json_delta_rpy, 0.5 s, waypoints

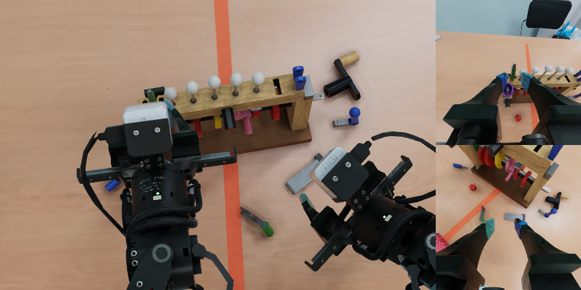R 232 -108 94, 55 46 -69, 68 -73 5, 33. L 311 81 181, 92 7 -38, 8 -100 2, 23. Camera 40 25 918, 30 -2 -95, -6 -100 0

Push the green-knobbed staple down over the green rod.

{"right": {"position": {"x": -12.3, "y": 76.8, "z": -38.3}, "rotation": {"roll": -18.0, "pitch": 21.8, "yaw": -1.4}, "grip": 0.24}, "left": {"position": {"x": -33.5, "y": 65.8, "z": -15.4}, "rotation": {"roll": 1.8, "pitch": -9.1, "yaw": -23.4}, "grip": 0.53}}
